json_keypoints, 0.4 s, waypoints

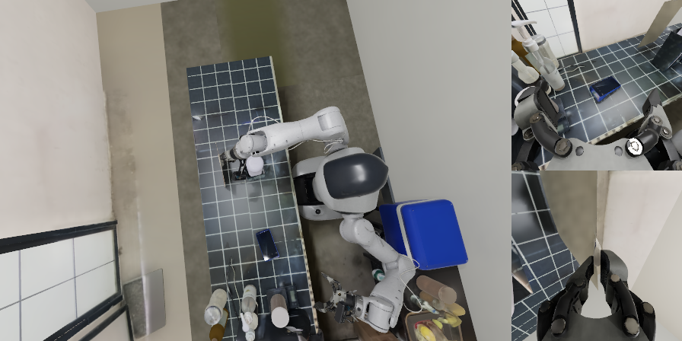R 600 -188 328, 67 6 -74, 73 6 68, 8. L 256 439 381, 88 -40 -26, -41 -91 1, 121. Camera 449 17 1332, -1 -13 -99, -99 15 -1
{"right": {"points": [519.5, -195.8, 416.3, 590.0, -189.0, 318.4, 610.8, -187.2, 337.6]}, "left": {"points": [150.7, 487.6, 411.7, 227.1, 375.5, 381.3, 285.2, 503.5, 380.3]}}

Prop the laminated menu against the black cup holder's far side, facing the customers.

{"right": {"points": [444.3, -201.1, 396.8, 519.1, -194.8, 302.6, 533.6, -193.7, 316.3]}}
